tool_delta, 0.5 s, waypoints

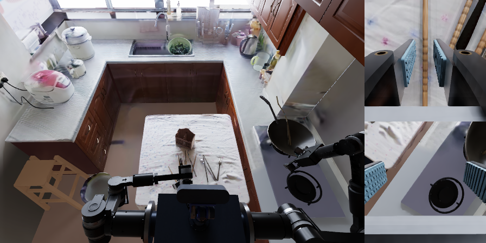R 563 861 422, 1 95 32, 78 -20 59, 84. L -26 1314 460, -17 94 31, 88 0 48, 21. Camera 1338, 0 79 62, 100 0 0

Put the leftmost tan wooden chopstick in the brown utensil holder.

L499500505500500500499
